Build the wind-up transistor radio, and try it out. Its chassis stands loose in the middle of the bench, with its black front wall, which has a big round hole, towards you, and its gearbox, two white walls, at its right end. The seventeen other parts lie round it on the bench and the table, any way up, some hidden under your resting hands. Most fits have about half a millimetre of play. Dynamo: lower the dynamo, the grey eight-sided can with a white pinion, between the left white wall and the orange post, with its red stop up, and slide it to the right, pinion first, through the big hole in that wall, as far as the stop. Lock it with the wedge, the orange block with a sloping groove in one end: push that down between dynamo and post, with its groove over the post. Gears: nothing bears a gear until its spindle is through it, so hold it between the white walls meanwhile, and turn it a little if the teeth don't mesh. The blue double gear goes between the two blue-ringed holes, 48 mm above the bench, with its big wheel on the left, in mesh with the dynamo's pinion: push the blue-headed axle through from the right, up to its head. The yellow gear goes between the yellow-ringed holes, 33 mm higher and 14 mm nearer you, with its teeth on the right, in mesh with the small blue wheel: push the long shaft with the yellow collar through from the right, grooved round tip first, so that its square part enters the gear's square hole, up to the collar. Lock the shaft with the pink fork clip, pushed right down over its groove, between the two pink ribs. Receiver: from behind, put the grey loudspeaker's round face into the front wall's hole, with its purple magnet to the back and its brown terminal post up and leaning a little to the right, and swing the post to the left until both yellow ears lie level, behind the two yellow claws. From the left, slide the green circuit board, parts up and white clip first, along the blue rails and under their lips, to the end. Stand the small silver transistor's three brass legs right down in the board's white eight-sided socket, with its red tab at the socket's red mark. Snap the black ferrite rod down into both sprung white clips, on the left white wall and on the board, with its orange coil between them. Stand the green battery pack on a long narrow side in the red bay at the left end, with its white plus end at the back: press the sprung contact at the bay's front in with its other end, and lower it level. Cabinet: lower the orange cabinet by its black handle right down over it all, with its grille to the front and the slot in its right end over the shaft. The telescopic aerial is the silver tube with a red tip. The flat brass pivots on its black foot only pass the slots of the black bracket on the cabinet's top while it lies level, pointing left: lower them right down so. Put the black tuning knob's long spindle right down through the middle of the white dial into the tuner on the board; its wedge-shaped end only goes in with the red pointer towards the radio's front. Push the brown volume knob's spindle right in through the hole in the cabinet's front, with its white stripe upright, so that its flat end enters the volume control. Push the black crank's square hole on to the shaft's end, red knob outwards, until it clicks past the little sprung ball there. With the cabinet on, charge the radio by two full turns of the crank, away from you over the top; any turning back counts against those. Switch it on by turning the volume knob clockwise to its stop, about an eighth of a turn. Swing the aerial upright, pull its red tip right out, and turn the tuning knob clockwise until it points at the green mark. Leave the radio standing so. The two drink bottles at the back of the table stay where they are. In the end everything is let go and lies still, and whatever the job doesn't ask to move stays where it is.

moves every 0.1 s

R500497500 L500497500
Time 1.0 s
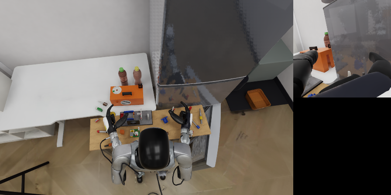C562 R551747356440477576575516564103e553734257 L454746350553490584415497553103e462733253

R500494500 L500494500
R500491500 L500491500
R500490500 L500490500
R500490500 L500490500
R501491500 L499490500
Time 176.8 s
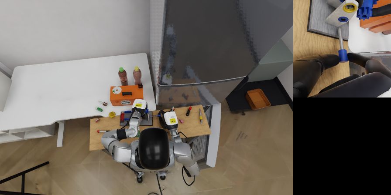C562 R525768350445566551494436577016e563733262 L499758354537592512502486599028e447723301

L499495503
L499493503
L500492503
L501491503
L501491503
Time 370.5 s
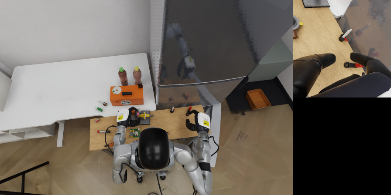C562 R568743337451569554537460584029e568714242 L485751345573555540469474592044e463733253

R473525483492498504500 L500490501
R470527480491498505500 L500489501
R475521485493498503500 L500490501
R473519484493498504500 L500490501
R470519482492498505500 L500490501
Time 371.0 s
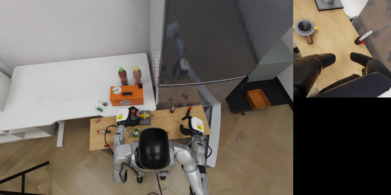C562 R560751331447571546537471588029e564713239 L485749345573555540469474592044e463733253

R465520478491498506500 L500489501
R471516483493498505500 L500490502
R468515484493498506500 L500490502
R464515484493498507500e482501494 L500490501
R459517481492498508500e479501493 L499489501
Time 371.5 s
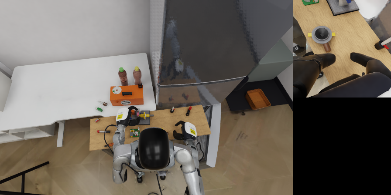C562 R549758323442572538539483591029e559712235 L485747345573555540469474592044e463733253

R465513484493497507500 L500490501
R467518488493496507500 L494487500501499500500
R469523492493497507500 L488483499
R480520495495499505500 L475481497502496502500
R491514495496499502500 L465484495502494503500
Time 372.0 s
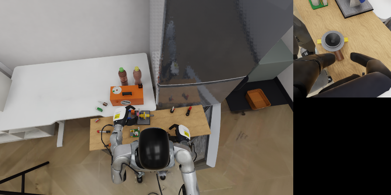C562 R540766320437571531538494592029e554714236 L479743344571556542467474591044e462733253

R499506497498500500500 L459486494503492504500
R498502499 L470489496503494503500
R497501499 L470490496504494503500
R494501499 L465491496504493504500
R493500498 L458493494504492505500e498493491
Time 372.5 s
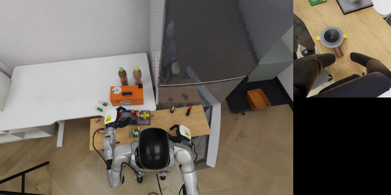C562 R541767320438572531539494592030e555715236 L466740341564558550460470586044e459729248

R492500498e493501499 L469495496503494503500e500497495
R492500498e492501499 L468496495503493503500
R493500498 L464496493503492504500
R495500498 L456496491504491505500
R497500499 L464496494503493505500
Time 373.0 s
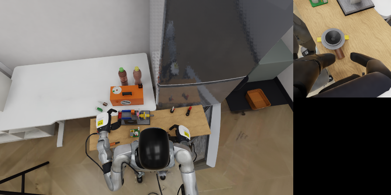C562 R540767319437572530538495592030e553715236 L452740338556560558453465581044e459727245

R497500499 L463494493504493505500
L460492491505491506500
L454491488506490507500
L462491491505492506500
L462489489506492507500
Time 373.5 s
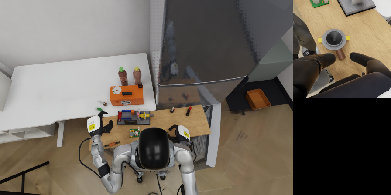C562 R540767319437571530538495592030e553715235 L439738334545560566448457574044e458725243

L460486487507491508500
L455483484508490509500
L463485487506492507500
L465481486508492508500
Re494502500 L466478485509491510500
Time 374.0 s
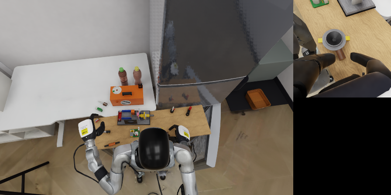C562 R539767319436571530538496592030e553715235 L426734330532557575446445564044e458723241

Re494502500 L466476483509491511500
L474483487506493509500
R503501500 L479484487505494507500
R502501500 L482484486505495507500
L483483485505495507500
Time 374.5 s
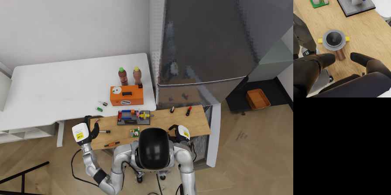C562 R540767319437571530538495592030e551715235 L420728326521553582448435556044e459722240

L484484487505495506500
L486487489504495505500
L491491493502497503500
L495494496501499502500
L498495498
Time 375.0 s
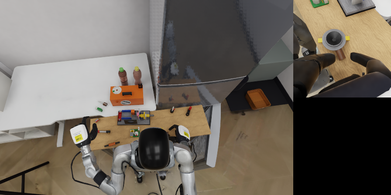C562 R540767319437571530538495592030e551716235 L418726324518551584449432552044e460722240

L501496499501500501500
L501496500
Re495502500 L499496499
Re495502500 L496495498
L494495497
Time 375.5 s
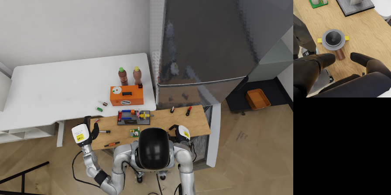C562 R540767319437571530539496592030e550716235 L420726325519551584450431553044e461723240

L494495496
L494495497
L494495497
L495496497
L496497497
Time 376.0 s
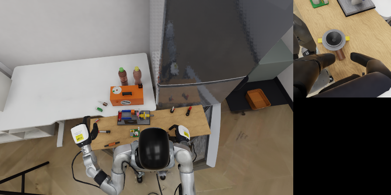C562 R540767319436571530538495592030e550716235 L419725324518551584450431552044e461723240

L498498498
hold
hold
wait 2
R498507501
R496512501501500501500
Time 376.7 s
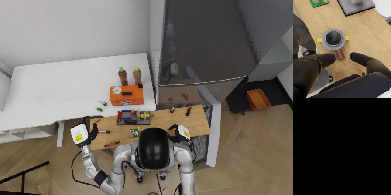C562 R540768319437571530538495592030e550716236 L419725324517550585450431552044e461722240

R495513501
R494512500
R495510501
R495509501
R496507501
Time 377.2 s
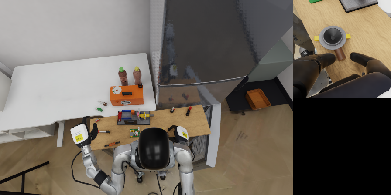C562 R538773320436571530538495592030e550719237 L419725324517551585450431552044e461722240

R496507501
R496508501
R496507500
R497504500
R497501500
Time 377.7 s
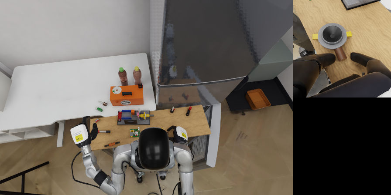C562 R538776320436571530538495592030e550720238 L419725324517551585450431552044e461722240

R498500501
R498500500
hold
hold
hold
hold
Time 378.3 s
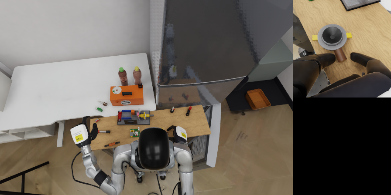C562 R537776320436571530538495592030e550720238 L419725324517551585450431552045e461722240

hold
hold
R500500500499500500466
R500500500500500500466
R500500500500500500487
R500499501500500500488
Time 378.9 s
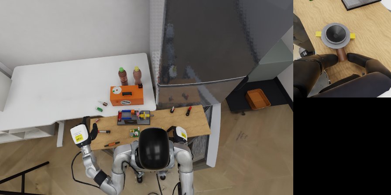C562 R537776320436571530538495592017e550720238 L419725324517551585450431552045e461722240

R500499501500500500488
R500499501500500500488
hold
hold
hold
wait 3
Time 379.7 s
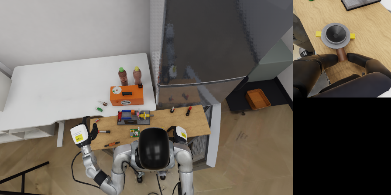C562 R537776320436571530538495592017e550720238 L419725324517551585450431552045e460722239

R501494500 L499496500498501497483
R501488499 L498492499496502495483
R502484500501499500490 L497489499491503490493
R504484500501498499490 L498488498488503486500
R502483504502493496490 L501492498487503483500
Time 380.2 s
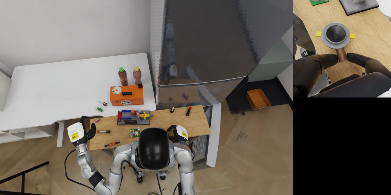C562 R537771320436571529536494593017e551719237 L418722323527557577444444561034e455716237

R499482507503488494490 L503497497487503482500
R495482511504484492490 L507502497487503482500
R493483515505482491490 L510504497486503483500
R490484517506481491490 L514508498486503483500
R490486517506480491490 L518509498486503483500
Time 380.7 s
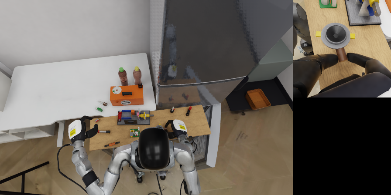C562 R534763326437576518510485598017e559721243 L423723322547561563437474573034e448707235

R488487515505481491490 L522512498486503483500
R487487515506481490490 L525512499485503483500
R487487515506481490490 L529514500485504484500
R485488513505480491490 L532515500485504483500
R485489511505481491490 L534516500486503484500
